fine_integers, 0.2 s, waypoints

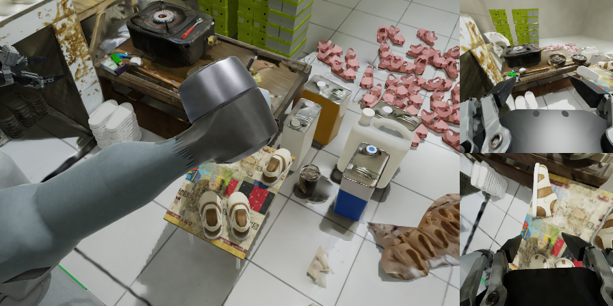R 527 -179 116, 11 36 -93, 58 -78 -23, 81. L 418 335 276, 93 -24 -28, -26 -97 -2, 101. Camera 5 -572 927, 52 35 -78, 56 -83 0
52700,-17873,11566,-26805,-8387,-3094,8140,41840,33545,27584,23879,-3343,17882,10140

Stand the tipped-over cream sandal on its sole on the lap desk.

55962,-16702,11682,-26686,-8143,-2860,8615,41840,33545,27584,23879,-3343,17882,10140
